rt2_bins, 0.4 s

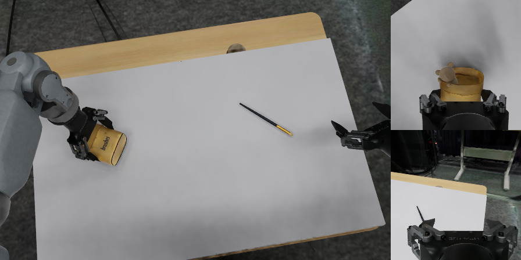R 420 -339 149, 78 22 -59, 26 -96 -2, 102. L 475 216 31, -18 -30 -94, 86 -51 -1, 79. Camera 97 63 1137, 32 -6 -94, -17 -99 0

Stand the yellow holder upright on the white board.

0 128 128 128 128 128 128 0 122 107 166 141 91 99 69
